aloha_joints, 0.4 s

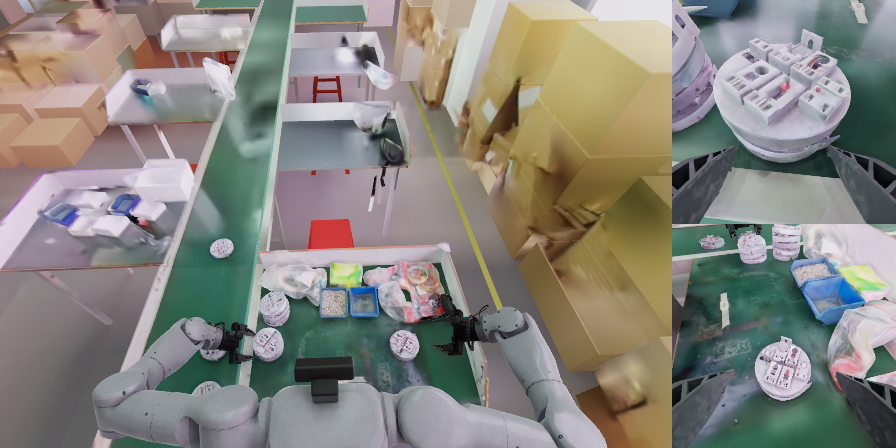R joints 13 15 -34 -95 43 -9 69, 283 -356 173, 23 71 -67, 95 -31 0, 83. L joints 47 -16 -7 -81 -35 -17 -51, 317 276 20, 8 -68 -73, -99 -11 0, 77. Camera -113 -18 1223, 64 -2 -76, -4 -100 -1
[0.824, -0.278, -0.122, -1.421, -0.610, -0.304, -0.886, 0.93, 0.233, 0.261, -0.591, -1.656, 0.746, -0.157, 1.207, 1.00]

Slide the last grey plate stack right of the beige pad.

[0.827, -0.288, -0.119, -1.446, -0.604, -0.274, -0.864, 0.93, 0.233, 0.261, -0.591, -1.656, 0.746, -0.157, 1.207, 0.99]
